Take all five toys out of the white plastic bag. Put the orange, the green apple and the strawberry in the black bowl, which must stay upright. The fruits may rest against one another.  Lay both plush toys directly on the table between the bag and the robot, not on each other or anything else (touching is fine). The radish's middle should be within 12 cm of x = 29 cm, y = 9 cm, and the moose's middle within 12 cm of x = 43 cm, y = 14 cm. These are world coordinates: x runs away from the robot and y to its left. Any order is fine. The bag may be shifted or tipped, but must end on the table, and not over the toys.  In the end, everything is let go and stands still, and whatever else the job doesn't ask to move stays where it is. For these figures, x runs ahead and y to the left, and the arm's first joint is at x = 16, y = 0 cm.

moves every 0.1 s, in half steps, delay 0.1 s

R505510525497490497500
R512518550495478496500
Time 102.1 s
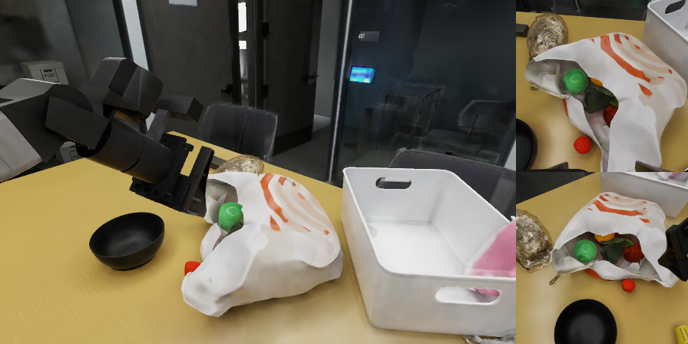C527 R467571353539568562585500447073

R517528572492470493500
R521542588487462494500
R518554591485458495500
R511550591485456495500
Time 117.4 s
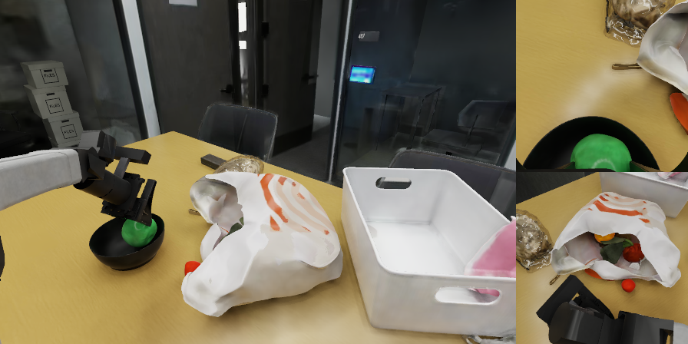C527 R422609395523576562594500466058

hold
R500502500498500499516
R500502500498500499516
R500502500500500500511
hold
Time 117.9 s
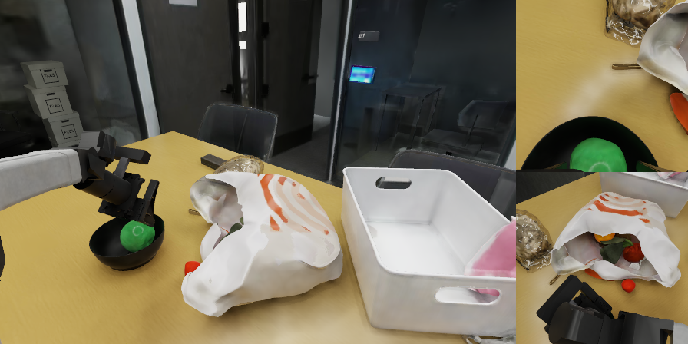C527 R422609395523576562594500466076

hold
hold
R497476489
R494450477
R515436473500504500500
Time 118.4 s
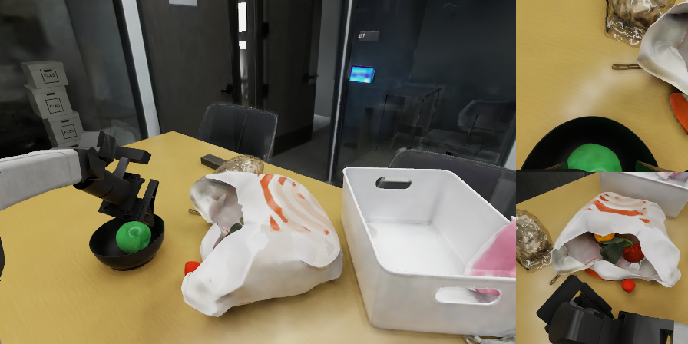C527 R423609395523575562594500466074

R536428473500508500500
R561442479499512502500
R580464479495514503500
R591480478493516502500
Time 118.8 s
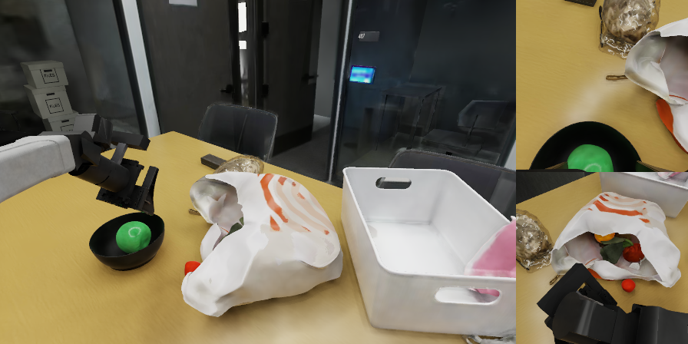C527 R427599394525573564593501462074

R584486480492512504500
R576484486494508505500
R573480489494504505500
R574484492494504505500
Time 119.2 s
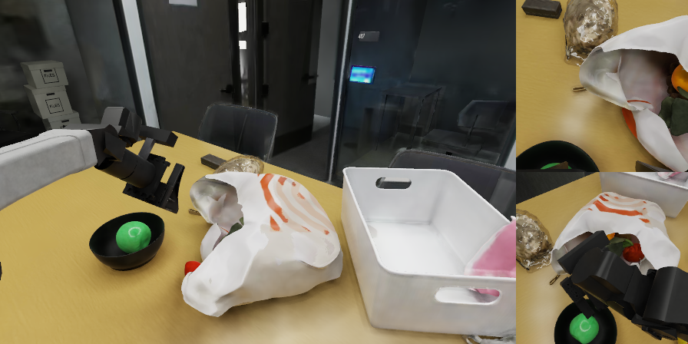C527 R443595392533572561587502450074

R573490493492504506500
R571502493489504507500
R571514495487504508500
R571522495484504510500
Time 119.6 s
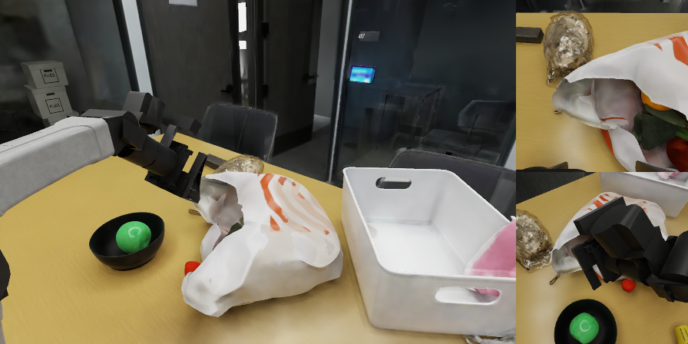C527 R457588391538569562582506443074

R573524495484504510500
R573522495484504510500
R571520495486504510500
R564522495486502510500
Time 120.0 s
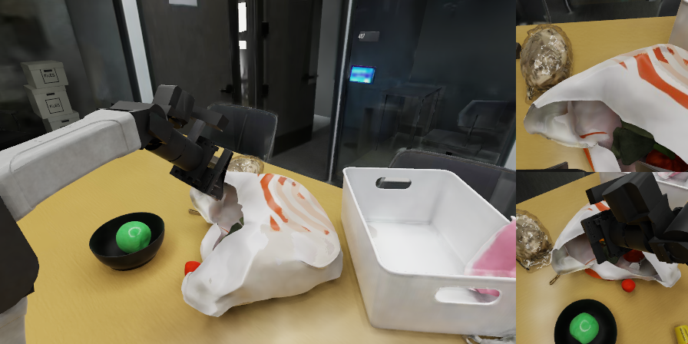C527 R471585391542569559577507436074

R556526494486502510500
R544530495486500510500
R523534494484496510500
R516536495484494510500
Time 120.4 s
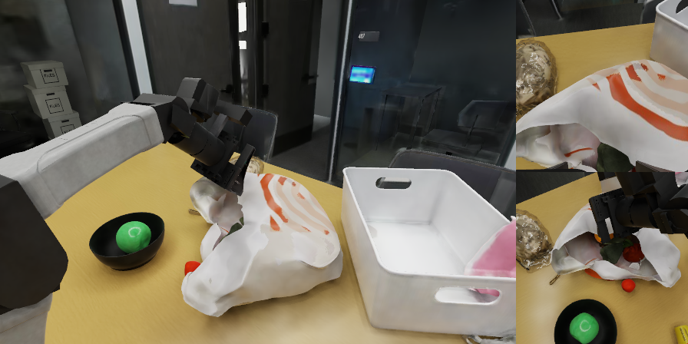C527 R482583391546569557572508431074

R516536497484494510500
R520534498486494510500
R520536496486496510500
R516538495486496510500
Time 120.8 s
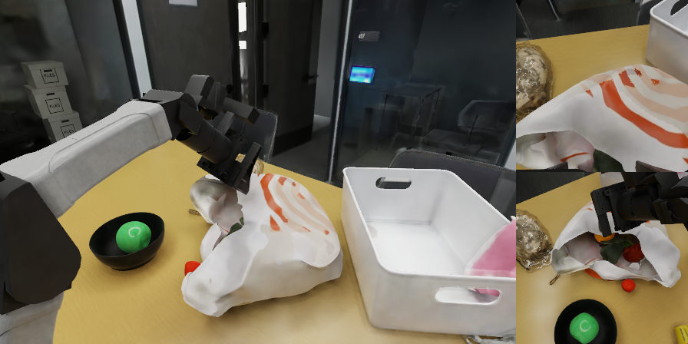C527 R484582391546569556572509431074

R514538496486494510500
R513538498486494510500
R513538498487494508500
R507540498487494508500
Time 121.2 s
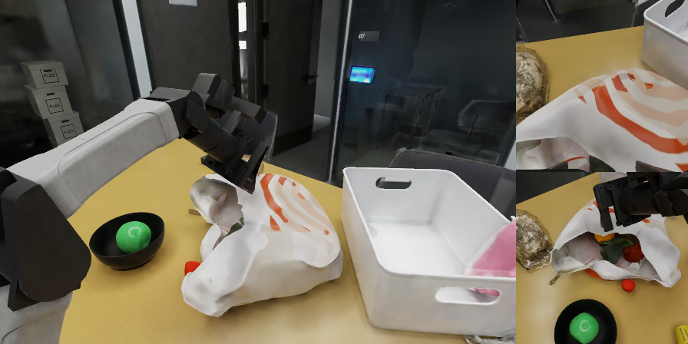C527 R488581391547569555570509429074

R501540496487492508500
R499540497487492508500
R498540499487492508500
R498540499487492508500
R498540499487492508500
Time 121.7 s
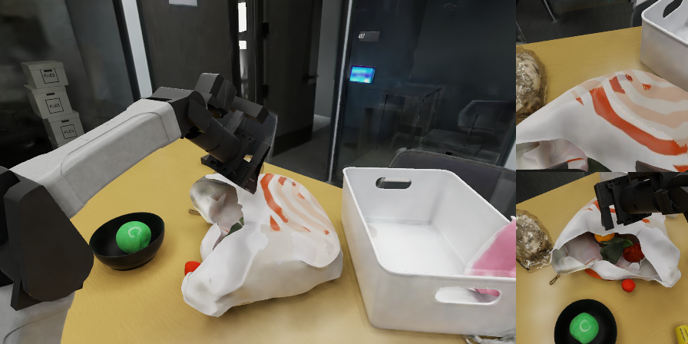C527 R489581391547569555570509429074

R499536497487494508500
R499526496492496506500
R499510497
R498496499
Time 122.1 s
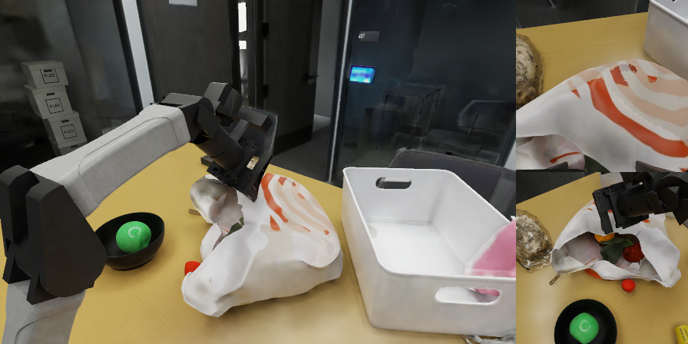C527 R489587390542574552571508430074

R498494499
R498494499
R498494499
R500496500
R500496500
R500496500
R500496500
R500496500
hold
R500496500
R500494500
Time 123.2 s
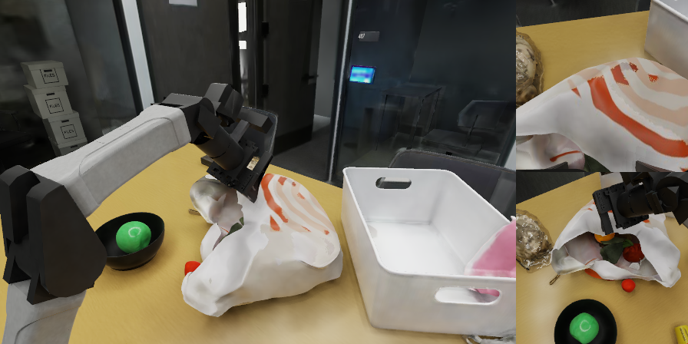C527 R488587390542575552572508431074

R500492500
R500490500
R500490500
R514510517
R528530532
R538550545
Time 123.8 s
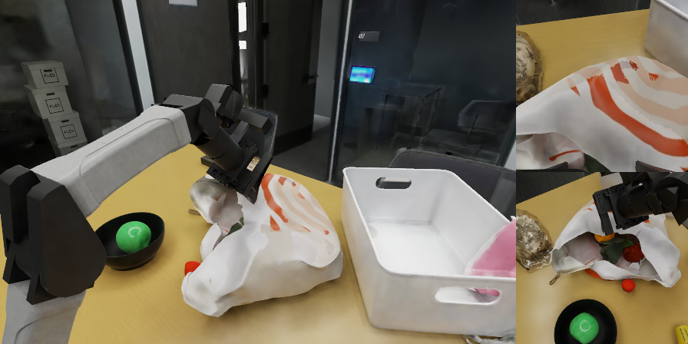C527 R489587390542575552572508431074

R543568551
R542576547
R534578540
R527570534
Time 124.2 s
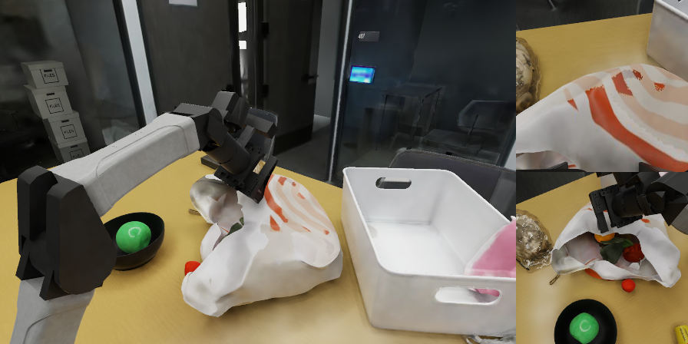C527 R492592395543573553571508430074

R522566530
R521568527
R519570525495498503500
R519568521492498504500
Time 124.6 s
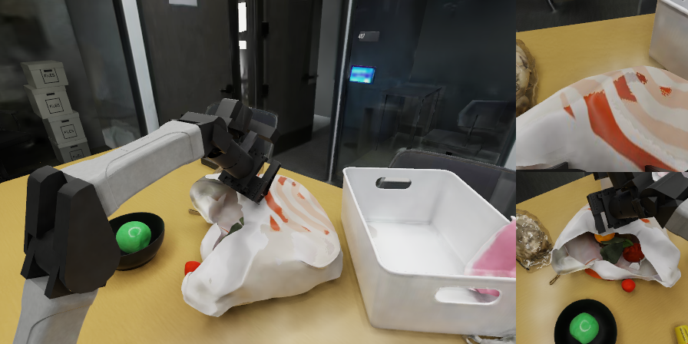C527 R494595397544572554571509430074

R517566520492498504500
R514568517492498504500
R514566517494498505500
R514564515495498503500
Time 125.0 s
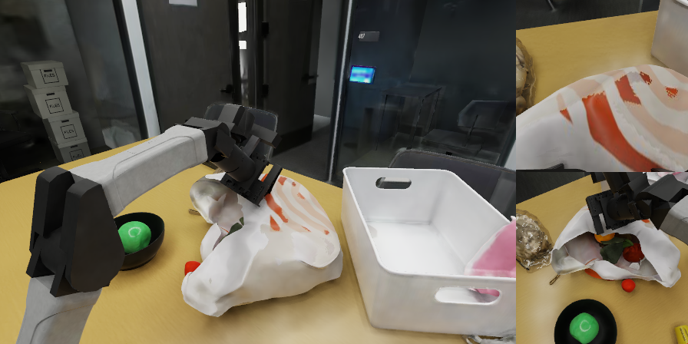C527 R495598398543572553571509430074

R512558514495498503500
R513552512495498503500
R511544512
R511542512
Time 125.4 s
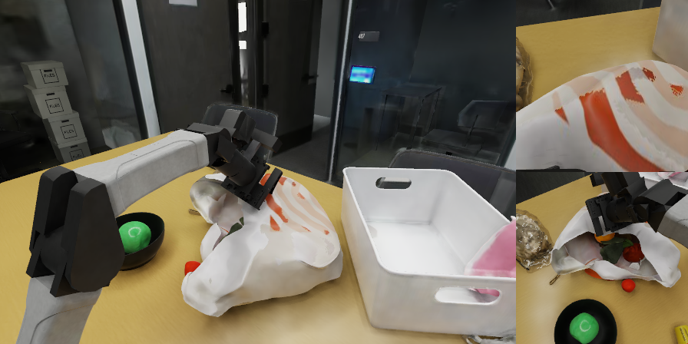C527 R495600399543573553571509430074

R510544509494498505500
R510544509494498505500
R508540509494498505500
R506528506
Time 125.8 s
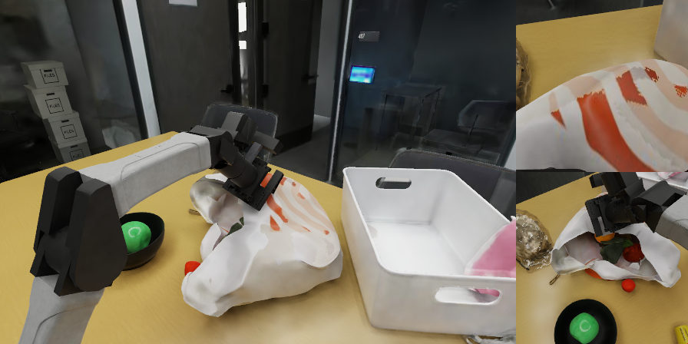C527 R496603399543574553571508431074

R503508505
R501490504
R501484504
R501484503
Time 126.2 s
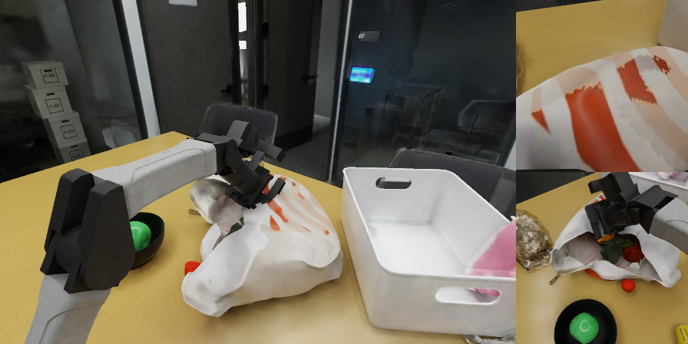C527 R496608400541576551572508431074

R501484503
R501486503
R501488503
R500492500
R501496498
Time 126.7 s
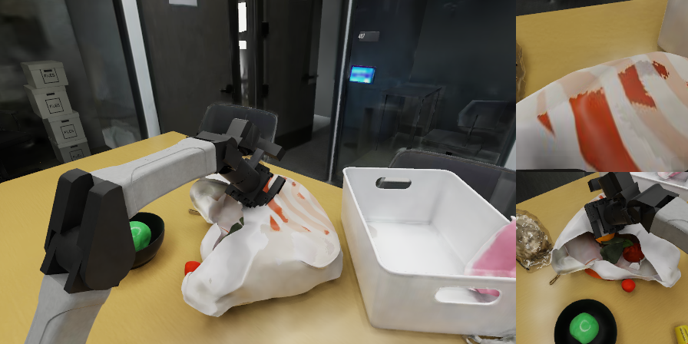C527 R496607400541575552572508431074

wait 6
R498498499501502498495
R498498499501502498495
R499498497500502500491
R497500497498500499491
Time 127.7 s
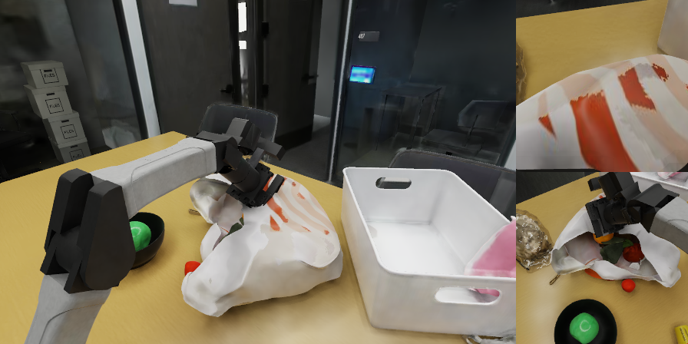C527 R496606401542574553572509431067

R497500497498500499495
R497500497498500499491
R497500497498500499495
R497500497498500499491
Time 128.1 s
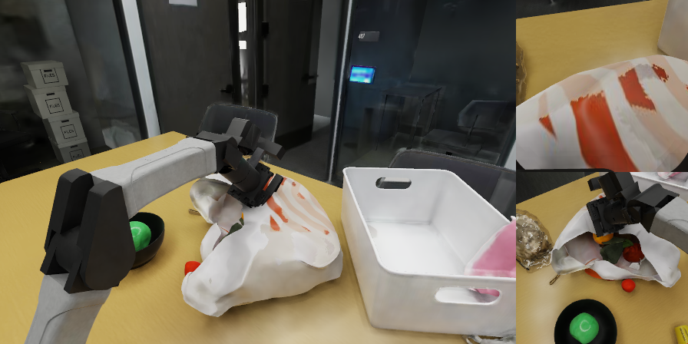C527 R496606401542574553572509431058

R497500495498500499491
R499500496498500499495
R499500496498502499491
R499498496500500500495
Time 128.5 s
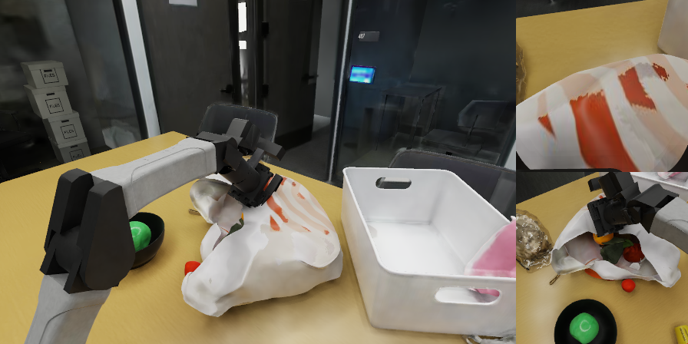C527 R496606401542574552572508431055

R499498496500502500495
R496474492500502500495
R492452493500500500506
R485432487
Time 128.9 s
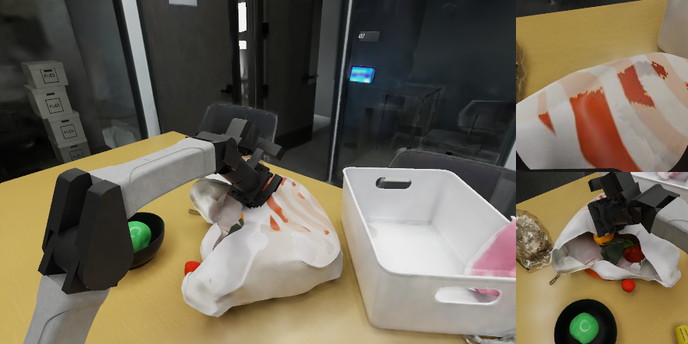C527 R496606400541575552572508431054

R479418481
R467428471
R453438462
R442440459
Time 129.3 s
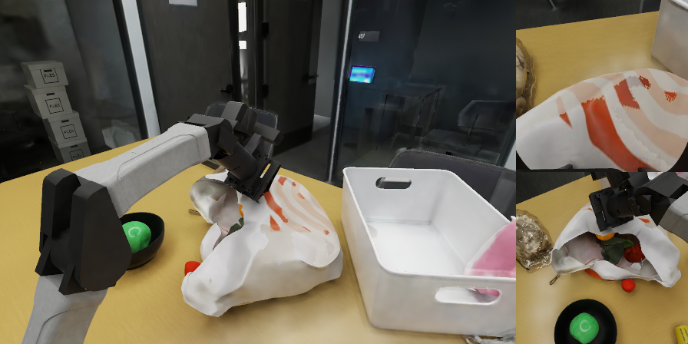C527 R495596398543573553572508431054

R435440461
R450462472
R469490480496504505500
R485514489493504508500
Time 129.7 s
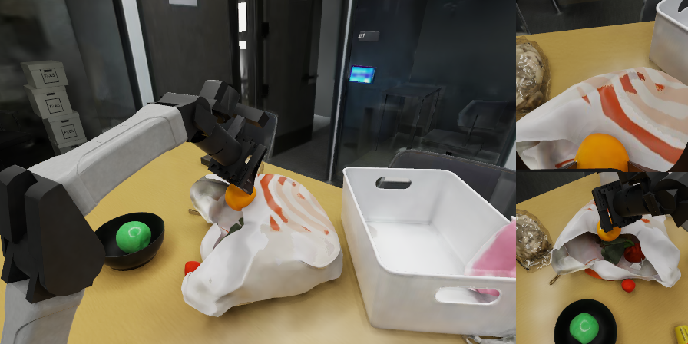C527 R488585394543571555573508432054

R490528493491506510500
R491526495491504508500
R492524498493504508500
R494522500494502506500
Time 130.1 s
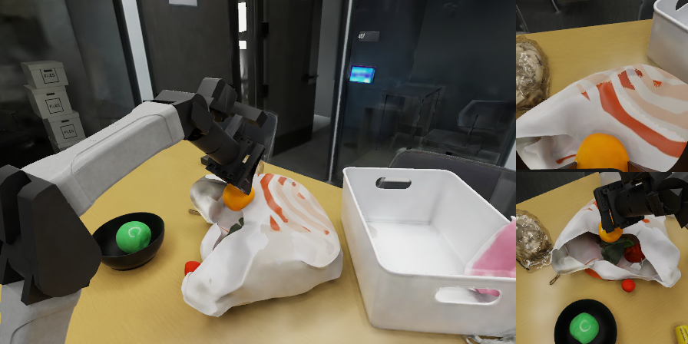C527 R487584392543572554572508431054

R495518503496502505500
R498514506
R500512508
R500512508
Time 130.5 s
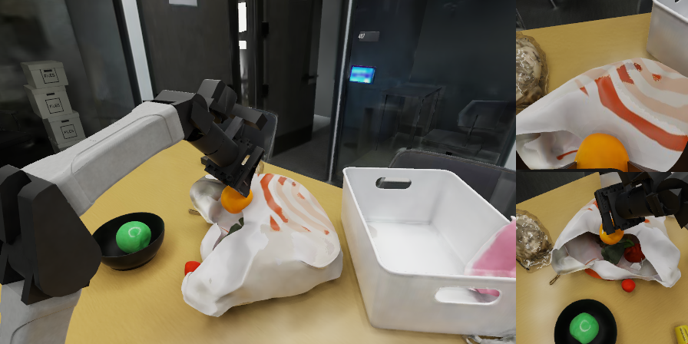C527 R486585391542574552571509430054

R502506507
R503498503
R502492501
R502490501
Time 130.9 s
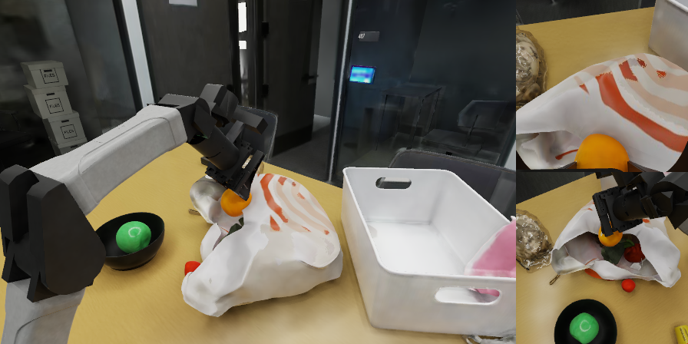C527 R486588392541575551571508430054

R502490501
R502492501
R502492501
R502494501
R502494501
R502496501
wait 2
R474498496499494497500
R446498492499488497500
R420500488499482497500
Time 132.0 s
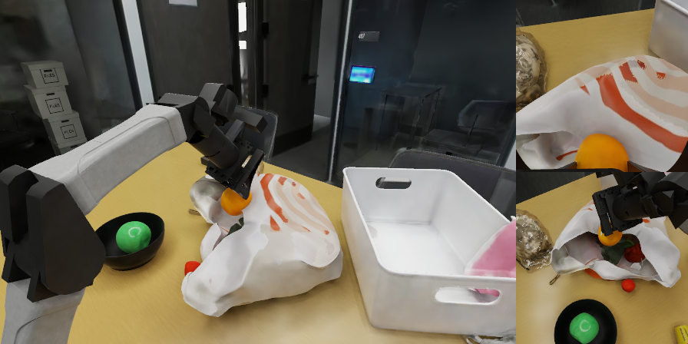C527 R485588392541575551572508431054

R406490485501478496500
R411474489506478494500
R419468491509478490500
R423472493509480490500
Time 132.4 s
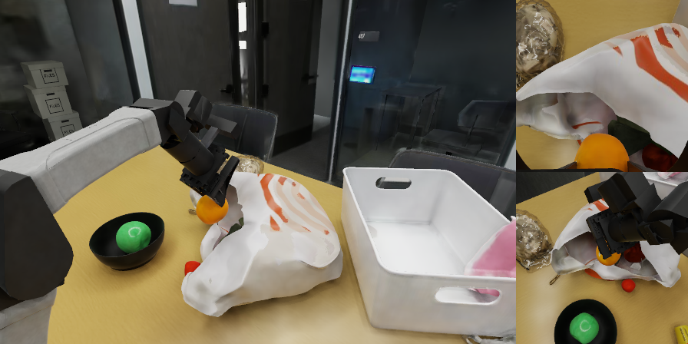C527 R470590389535578551578506438054

R421482490507480492500
R421488490504478493500
R420490488504478493500
R420490488504480493500
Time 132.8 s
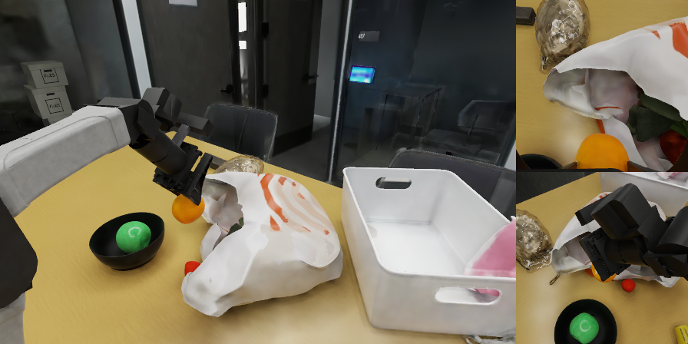C527 R456589388530578555584505447054

R421488486504480493500
R421488486504480493500
R421490486504480495500
R421492484504482495500
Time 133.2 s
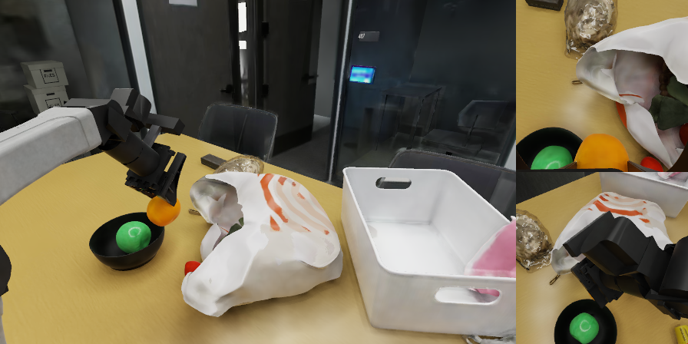C527 R444589387525578557589504455054

R422494482504482495500
R421496479501482496500
R421496479501484496500
R422500480501484498500
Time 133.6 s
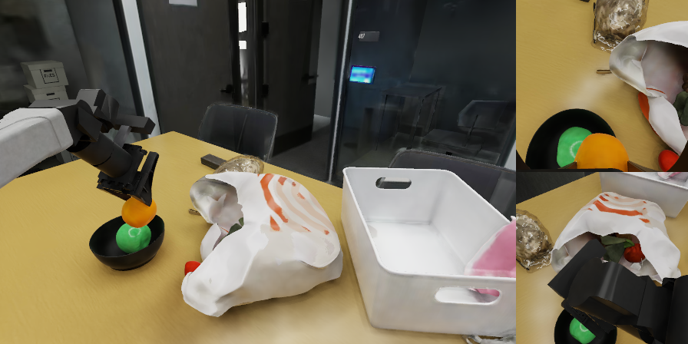C527 R428588386520578560595501468054

R422506474499484497500
R431524472498486499500
R439540473498488499500
R462554482
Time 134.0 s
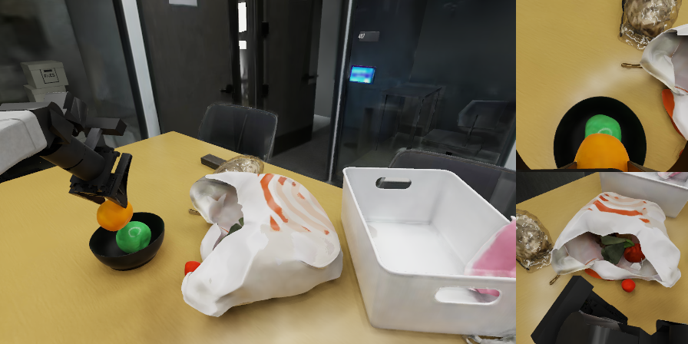C527 R415590383514579560598499478054

R479552493
R491542503510502501500
R495518509514504502500
R495508511516502503500
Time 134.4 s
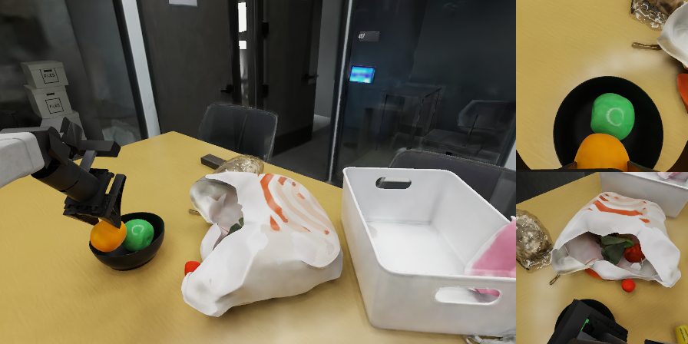C527 R412601380514582556598497481054

R495504511516502503500
R496508507513502504500
R497510503511502504500
R497510503510500503500
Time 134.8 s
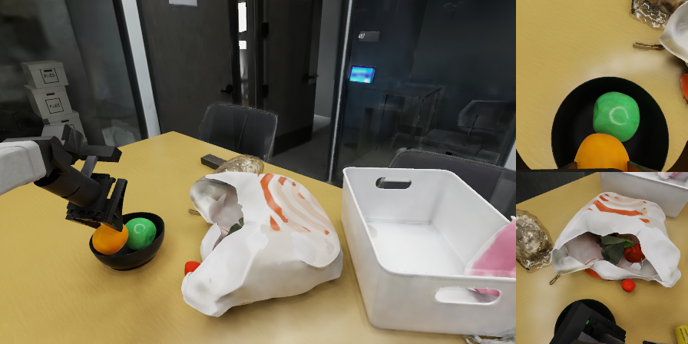C527 R411604381514580558598497480054

R497510503510500503500
R497508503510500503500
R497508501510500503500
R496504501510500503500
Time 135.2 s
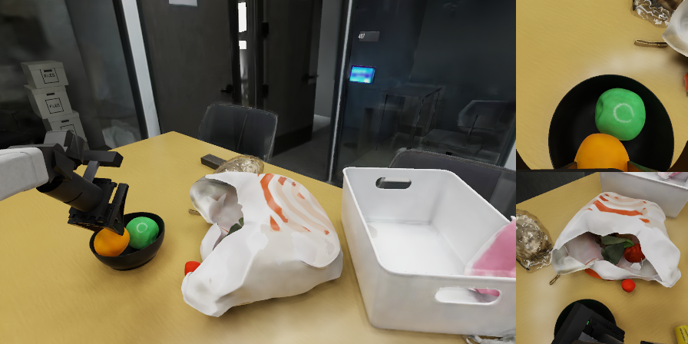C527 R411607381514580558598498480054

R496498501510500503500
R497492501510500503500
R498492499510500503500
R496492499508500502500
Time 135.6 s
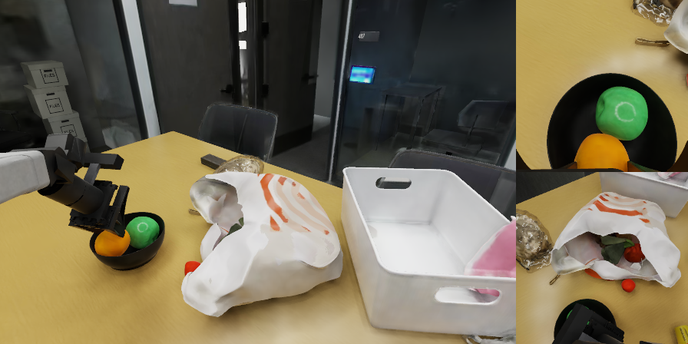C527 R411608382514580559598498480054

R496492499508500502500
R497494503
hold
R498504499
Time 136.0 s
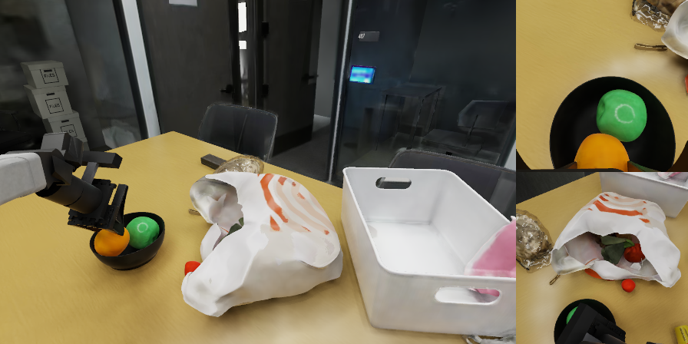C527 R411607382513578562598499480054

R499504497
R499504497
hold
hold
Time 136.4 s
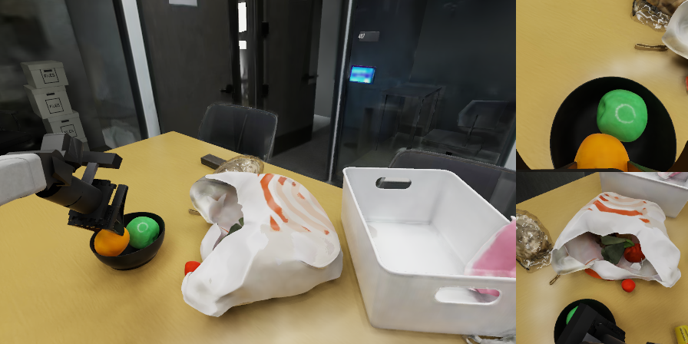C527 R411607382513577562598500480054

R499502497498500499520
R499502497498500499520
R501502498498500499513
hold
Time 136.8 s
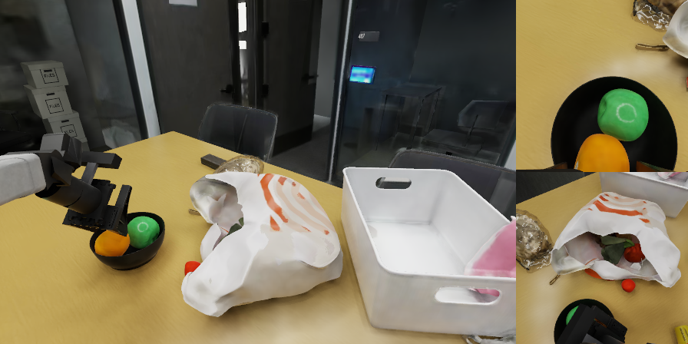C527 R411607382513577562598500480075

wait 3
R500474487
R497448476
R508436467498510499500
R520424464503518499500
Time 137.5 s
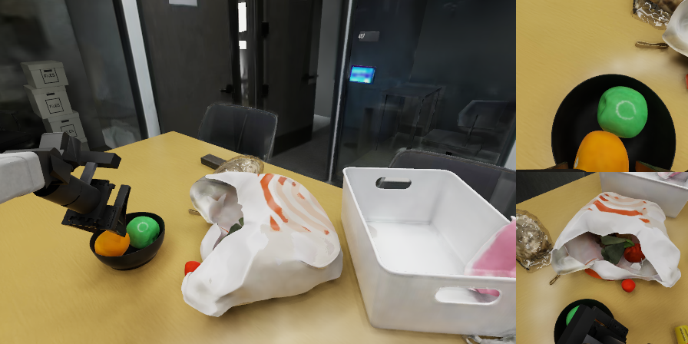C527 R411605381513578561598499480074

R539442462503534497500
R554468460501546496500
R571492459499554496500
R583506461499558496500
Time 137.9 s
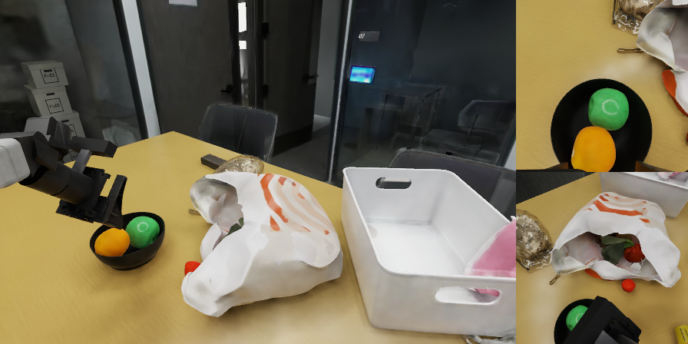C527 R414597377521576562594500467074

R584514459499560496495
R580524458497562495495
R573528460497562495491
R569530461497560495493
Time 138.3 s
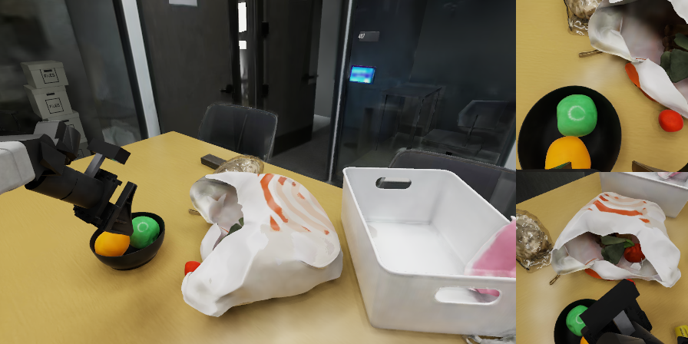C527 R424598374538574555582501443067

R573534460497562495495
R576538459497562495500
R573540460495560494500
R564540461495552496500
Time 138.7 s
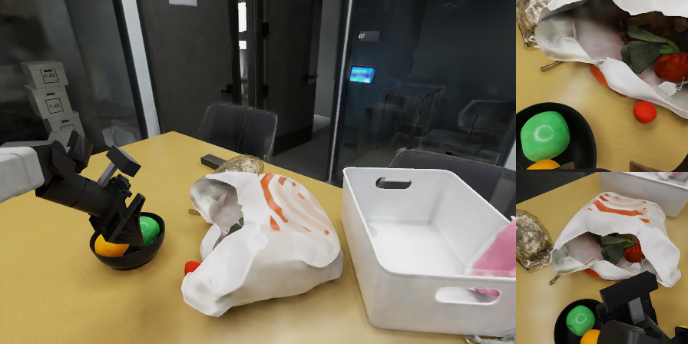C527 R433601370553572545563503422061

R554540467493544496500
R540540473490532497500
R535538475489526496500
R532538477487524496500
